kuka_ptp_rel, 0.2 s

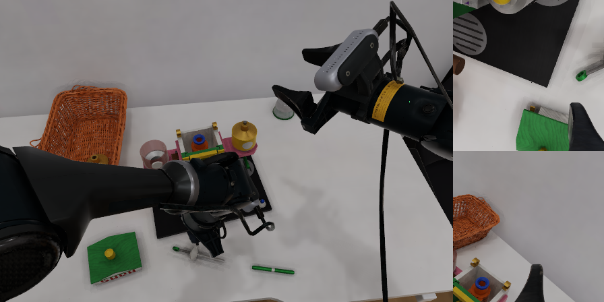R joints 7 81 -37 -52 -38 16, 378 -151 378, 77 59 -24, 64 -69 33, 67. L joints -57 127 -80 28 55 -11, 274 32 127, 26 27 -93, -88 -34 -34, 23. Camera 8 -5 695, 60 -7 -80, -11 -99 0

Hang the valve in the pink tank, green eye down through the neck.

R: PTP_REL {A1 -0.02, A2 0.06, A3 -0.15, A4 -0.04, A5 0.02, A6 0.04}
R: GRIP(66.7)
L: PTP_REL {A1 -4.08, A2 2.55, A3 0.40, A4 2.16, A5 -1.47, A6 8.03}
L: GRIP(23.0)
